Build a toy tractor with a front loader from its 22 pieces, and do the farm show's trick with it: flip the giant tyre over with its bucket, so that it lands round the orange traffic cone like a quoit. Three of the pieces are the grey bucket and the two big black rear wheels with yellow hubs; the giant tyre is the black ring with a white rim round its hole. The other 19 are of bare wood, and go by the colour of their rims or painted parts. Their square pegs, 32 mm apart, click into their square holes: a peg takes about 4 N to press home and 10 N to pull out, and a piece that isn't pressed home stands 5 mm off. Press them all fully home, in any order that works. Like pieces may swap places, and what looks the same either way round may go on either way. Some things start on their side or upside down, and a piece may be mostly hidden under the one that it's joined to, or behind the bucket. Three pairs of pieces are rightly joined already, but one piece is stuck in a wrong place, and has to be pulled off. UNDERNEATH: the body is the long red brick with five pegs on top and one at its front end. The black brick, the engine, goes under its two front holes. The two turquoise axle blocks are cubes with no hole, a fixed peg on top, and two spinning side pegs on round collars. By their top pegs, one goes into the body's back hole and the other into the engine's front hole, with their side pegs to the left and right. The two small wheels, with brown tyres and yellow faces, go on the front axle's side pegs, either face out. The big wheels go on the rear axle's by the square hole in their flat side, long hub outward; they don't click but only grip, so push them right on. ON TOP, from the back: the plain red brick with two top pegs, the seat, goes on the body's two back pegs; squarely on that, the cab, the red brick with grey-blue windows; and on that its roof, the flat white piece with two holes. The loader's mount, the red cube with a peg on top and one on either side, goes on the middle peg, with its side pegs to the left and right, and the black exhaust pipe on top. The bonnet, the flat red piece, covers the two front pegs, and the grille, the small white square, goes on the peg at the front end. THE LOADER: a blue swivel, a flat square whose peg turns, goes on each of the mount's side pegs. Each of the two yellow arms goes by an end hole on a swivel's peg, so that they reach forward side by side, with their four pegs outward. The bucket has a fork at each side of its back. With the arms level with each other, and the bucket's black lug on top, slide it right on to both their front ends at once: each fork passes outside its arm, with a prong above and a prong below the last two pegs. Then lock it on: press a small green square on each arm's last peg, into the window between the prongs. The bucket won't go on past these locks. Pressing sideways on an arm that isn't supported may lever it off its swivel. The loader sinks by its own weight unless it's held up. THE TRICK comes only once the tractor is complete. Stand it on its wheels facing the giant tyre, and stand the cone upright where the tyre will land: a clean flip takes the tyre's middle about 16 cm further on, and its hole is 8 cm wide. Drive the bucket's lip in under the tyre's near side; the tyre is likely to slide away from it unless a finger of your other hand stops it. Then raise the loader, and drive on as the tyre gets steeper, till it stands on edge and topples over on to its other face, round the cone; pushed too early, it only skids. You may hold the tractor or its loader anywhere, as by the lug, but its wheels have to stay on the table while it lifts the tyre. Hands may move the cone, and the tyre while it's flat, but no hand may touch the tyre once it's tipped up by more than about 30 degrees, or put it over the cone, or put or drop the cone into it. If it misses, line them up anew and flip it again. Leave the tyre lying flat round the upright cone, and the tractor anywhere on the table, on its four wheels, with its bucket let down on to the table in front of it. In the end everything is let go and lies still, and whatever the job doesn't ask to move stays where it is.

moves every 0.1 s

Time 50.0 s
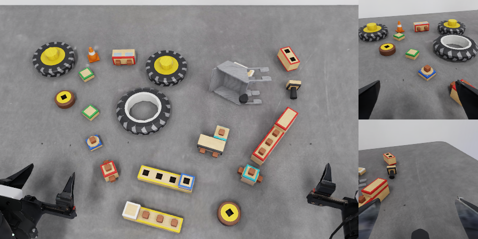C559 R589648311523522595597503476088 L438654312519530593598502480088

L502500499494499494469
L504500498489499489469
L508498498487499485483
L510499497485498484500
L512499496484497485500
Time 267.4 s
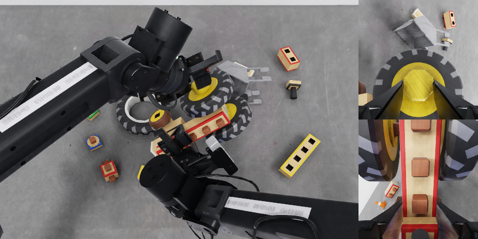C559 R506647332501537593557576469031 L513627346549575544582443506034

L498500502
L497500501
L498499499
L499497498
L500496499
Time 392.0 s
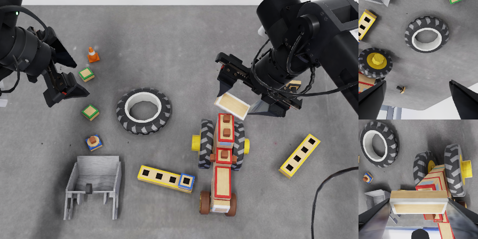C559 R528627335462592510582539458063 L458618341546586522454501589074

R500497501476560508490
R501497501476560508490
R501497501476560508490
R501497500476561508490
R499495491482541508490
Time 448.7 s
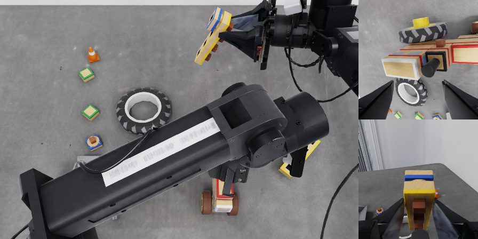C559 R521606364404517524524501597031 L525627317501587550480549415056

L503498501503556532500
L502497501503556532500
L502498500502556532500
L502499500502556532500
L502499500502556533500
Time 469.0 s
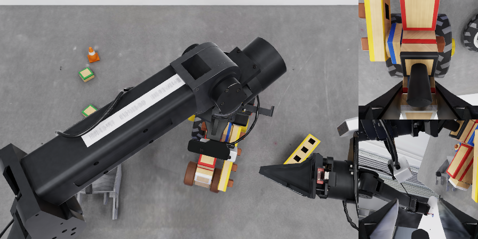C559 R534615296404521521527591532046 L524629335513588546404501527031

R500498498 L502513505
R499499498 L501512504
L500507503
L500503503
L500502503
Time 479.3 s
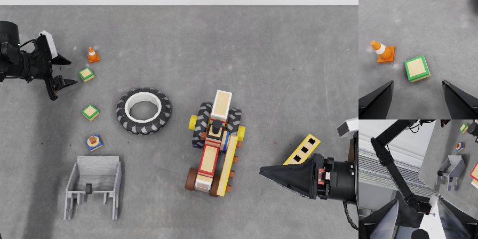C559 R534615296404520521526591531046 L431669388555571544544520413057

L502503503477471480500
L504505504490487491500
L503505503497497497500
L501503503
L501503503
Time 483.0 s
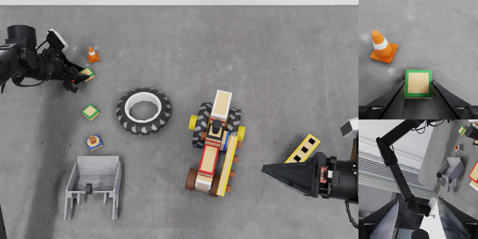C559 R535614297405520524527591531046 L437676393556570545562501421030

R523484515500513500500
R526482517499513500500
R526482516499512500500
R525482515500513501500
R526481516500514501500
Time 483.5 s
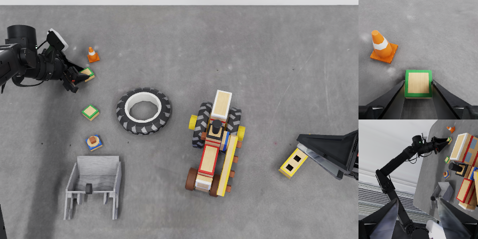C559 R547606305412521544533591524046 L437676393556570545562501422030

R519485512500511501500
R508494505499505500500 L499492499
R502499502 L500483499
L499472493
L500462488504501498490
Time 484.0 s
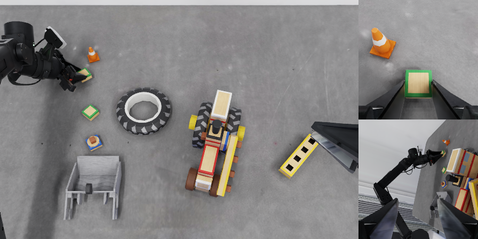C559 R552603308417520552535591521046 L436671390553573543563500423030

L500465490505502498490
L504469486504502498490
L508470479503502498490
L510466477503502498490
L513467477504504498490
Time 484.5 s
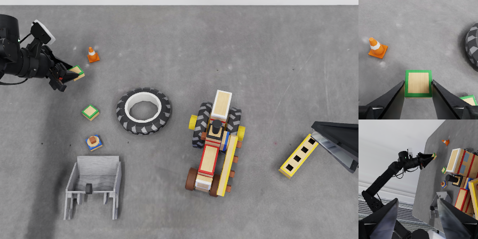C559 R552603308417521552535591520046 L436658380553572544564501423030

L516471475503505498490
L517473474503505498490
L520473474503505498490
L522475474503506498490
L522476474503506498490
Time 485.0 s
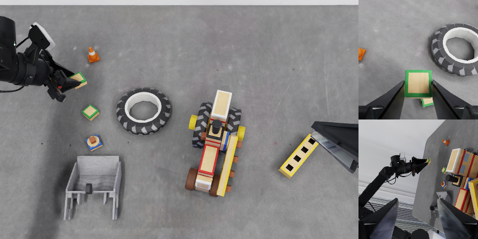C559 R552603308417521552535591520046 L442649367554573541561500420030

L523478474503506498490
L525479475503507499490
L526480475503507499490
L527482474503507499490
L527483474503506498490
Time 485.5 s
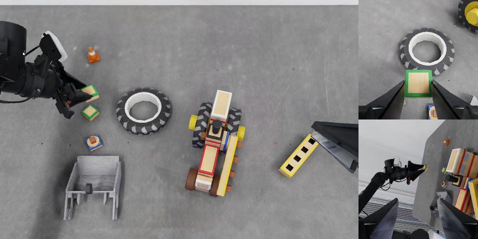C559 R552603308417521552535591520046 L454642352557574536553500415030

L527483475502506498490
L529484476502506498490
L530486475503506498490
L530487475503506498490
L531487477503506497490
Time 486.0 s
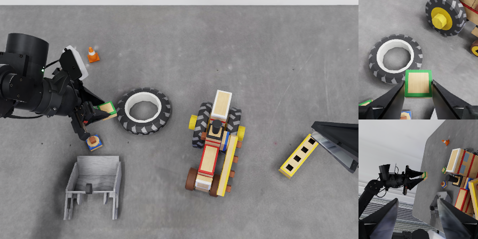C559 R552603308417521552535591520046 L466638338559575530545500411030

L532487478503506497490
L532488479503506497490
L533488479503506497490
L533490480503505497490
L534490480503505497490
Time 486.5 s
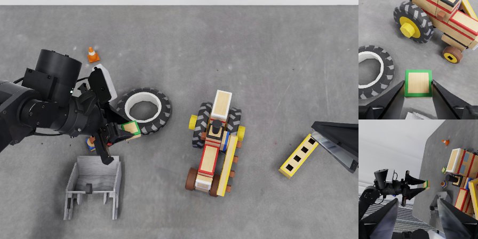C559 R552603308417521552535591520046 L480637326560576525537500407030

L522490489504504496490
L523491490504504496490
L530492485503505496490
L537491480503506496490
L524491489503504496490
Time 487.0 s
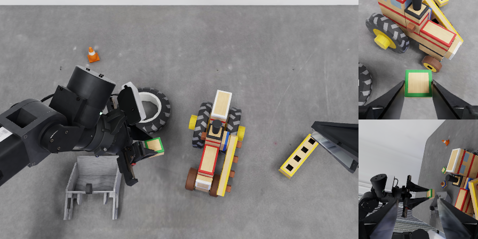C559 R552603308417521552535591520046 L491637317562576521531501405031

L524492490503504495490
L531493486503505495490
L538493481503506495490
L526493490502504495490
L526495491502504495490
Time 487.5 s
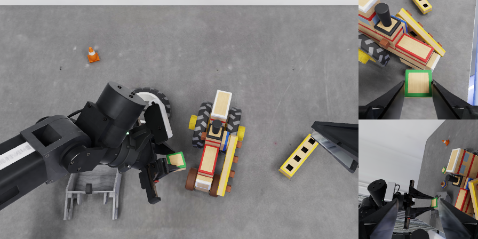C559 R552603308417521552535591520046 L501638310563575518526501403031

L532497488502505495490
L539497483502506495490
L526494490502504495490
L527494492502504495490
L534496490502505494490
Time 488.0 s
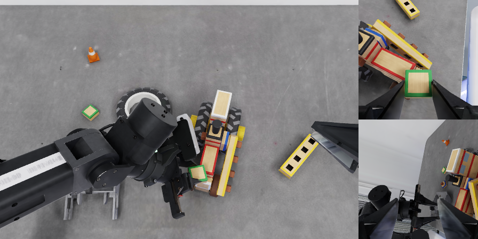C559 R552603308417521552535591520046 L513642304564576515521501402031

L541498485502506494490
L542499486502506494490
L542499488502505493490
L541501488502506493490
L541502490501506493490
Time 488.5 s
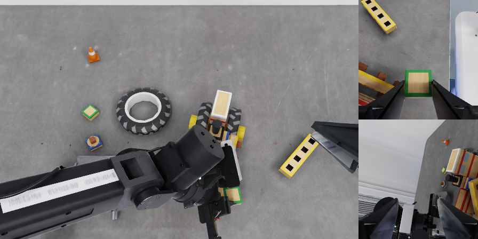C559 R552603308417521552535591520046 L530647296566575509512502401031

L542504491501506493490
L541505492501505494490
L540507494501505494490
L540508495501505493490
L539510495501505493490
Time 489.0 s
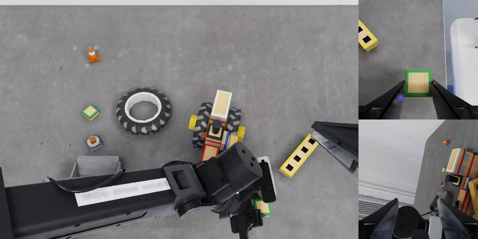C559 R552603308417521552535591520046 L544656294567574506507501400031

L537512498501505493490
L535514501501504494490
L532513502500504494490
L524505501500503494490
L519503501500503494490
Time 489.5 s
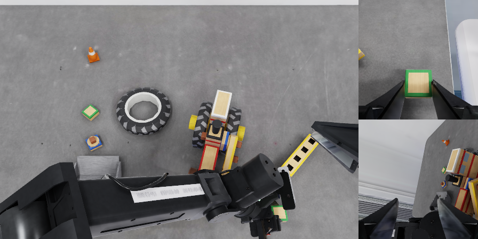C559 R552603308417521552535591520046 L555667294567574504504501400031

L518503501501503494490
L517504501500503495490
L515502501500503495490
L514499500500503494490
L512499499500503494490
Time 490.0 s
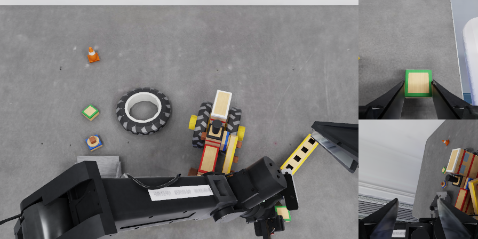C559 R552603308417521552535591520046 L559673295568573504504501400031

L510499499500503495490
L509499499500503495490
L509499499500503495490
L509498498500503495490
L508497498500503495490
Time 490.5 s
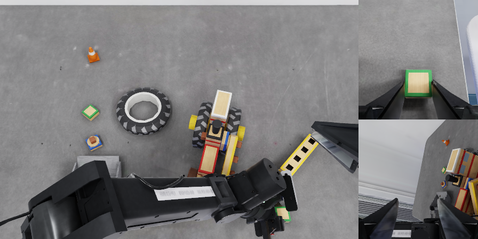C559 R552603308417521552535591520046 L560675296568573504504501400031

L507494498500503495490
L507493497500503495490
L507493497500503495490
L507493498500503495490
L508492498500503495490
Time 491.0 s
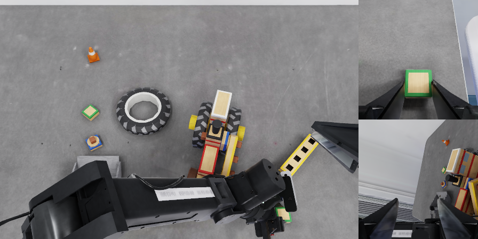C559 R552603308417521552535591520046 L560675295570572503503501400031

L506494498500502497490
L503496499
L502498499
hold
hold
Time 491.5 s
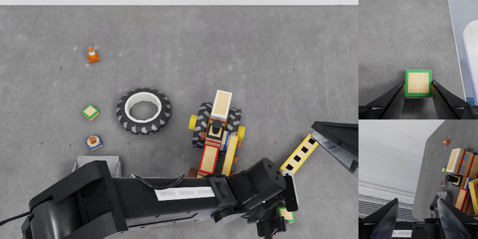C559 R552603308417521552535591520046 L561674295571570502501501400031

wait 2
L500502500
L500505500
L500507500
L500508500
L499506500
L499503500
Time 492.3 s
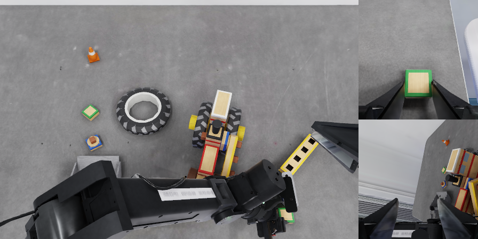C559 R552603308417521552535591520046 L562676295571570502501501400031

L499502499
L499502499
L499502500
L498502500
L499502499
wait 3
L500500500500500501521
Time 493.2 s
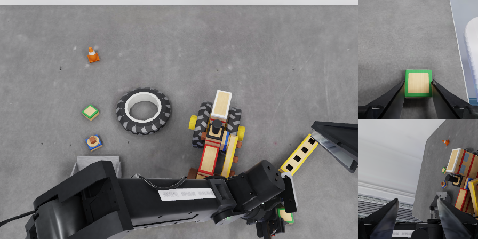C559 R552603308417521552535591520046 L562676295571570502501501400032

L500500500500500501521
L499500501500500501517
hold
hold
hold
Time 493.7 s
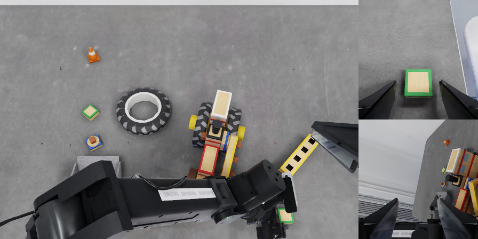C559 R552603308417521552535591520046 L561676295571571502501501400050

hold
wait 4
L495495500
L490490500
L492476498501500497500
L497464497502501494500
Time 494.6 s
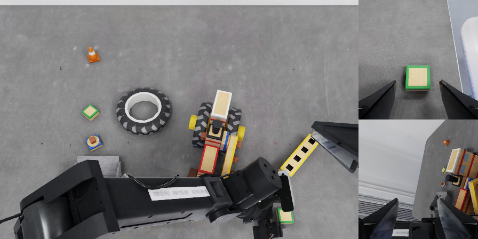C559 R552603308417521552535591520046 L559671295572570502501502400050

L500472496501501495500
L497472496501501495500
L494469495501501495500
L494460495502501493500
L497472496501500495500
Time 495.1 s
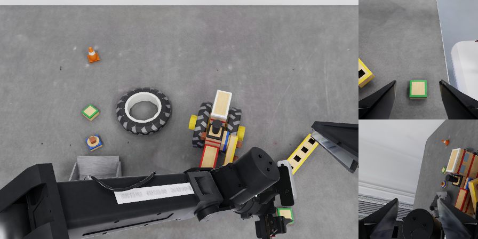C559 R552603308417521552535591520046 L558656294578563505501506400050

L489478498501500498500
L480477501502499499500
L476469502503499498500
L471474507503497500500
L466484509502496504500
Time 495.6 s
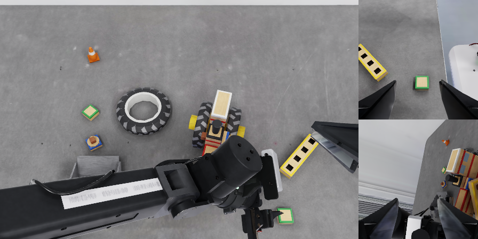C559 R552603308417521552535591520046 L548644295578562508504509400050

L463490510502496506500
L475494506502498504500
L475498505501498504500
L468501505500497506500
L461500507500496507500
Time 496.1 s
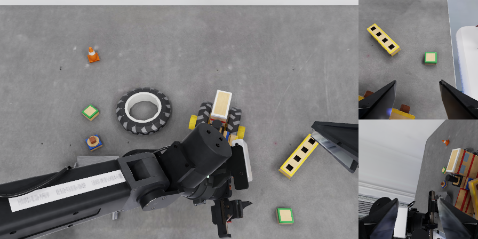C559 R552603308417521552535591520046 L535643299573567513507511401050

L474499504501497505500
L474502502499497505500
L467504502498496506500
L460503503497495506500
L474501501498497504500
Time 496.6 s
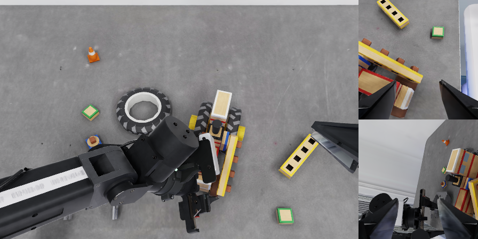C559 R552603308417521552535591520046 L518643301565575516513510401050

L486492494495497497500
L492483488492495491500
R501504501495504496512 L495485490493496492500
R502509502489507491512 L499492496496498496500
R504515504486509488507 L500498499
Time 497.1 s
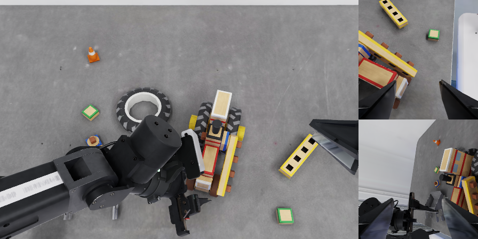C559 R552603308420528554541590514056 L515640298568572514518502402050

R506521504485510487500 L500498499
R507524505485511487500 L500498498
R507525505486512486500 L500498498
R508526506487512486500 L500498499
R509526507489513485500
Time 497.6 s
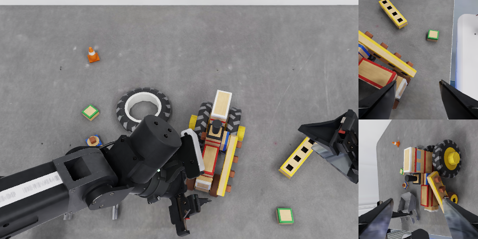C559 R554615311440558555562577485058 L515639298569571514519501402050

R509527507490513485500
R510528508491513484500
R511529509492513484500
R512529509493514483500
R512529509495514483500
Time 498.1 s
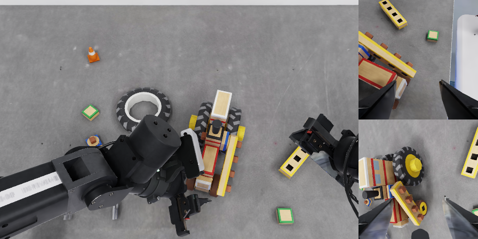C559 R557627313465577554574558466058 L515639298569571514519501402050

R513529509496514482500
R513528510498514482500
R513527511499514482500
R514527511501513481500
R514527511502513481500
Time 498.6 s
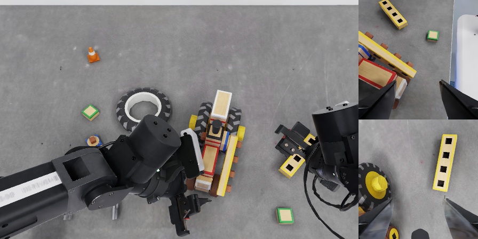C559 R562643317502585553580530448058 L515639298569571514519501402050

R515526511504513481500
R515526512505512481500
R515524512507511481500
R515523513508511481500
R515522513510510481500
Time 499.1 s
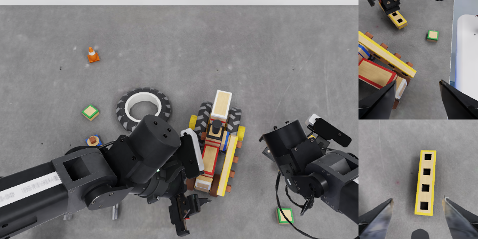C559 R567656322535575556578510438058 L515639298569571514519501402050

R515520513511509482500
R511511509509507488500
R510507509508506491500
R510508509508505491500
R511509507507504490500
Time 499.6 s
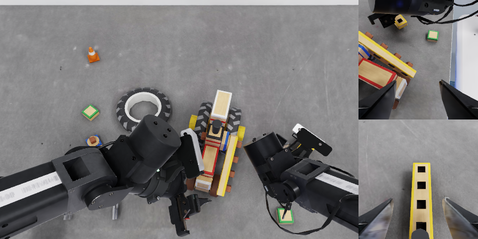C559 R572663327552561560574503433058 L515639298569571514519501402050

R509506506506503491500
R508504506505503493500
R508503505504502495500
R508502504503502495500
R508502504502502495500
